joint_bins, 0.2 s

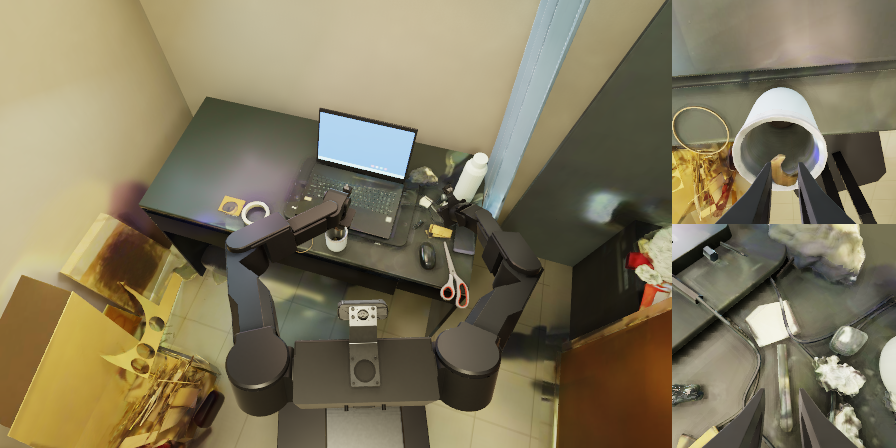R joints -57 38 81 -39 -70 23 20, 613 -342 40, 58 30 -76, 46 -89 0, 24. L joints 66 -14 -82 74 71 37 -83, 509 40 131, 2 -1 -100, -38 -93 0, 18. Camera -118 44 1298, 48 0 -88, -2 -100 -1

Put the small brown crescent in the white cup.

128 128 128 128 128 128 128 64 125 127 127 127 128 126 132 33
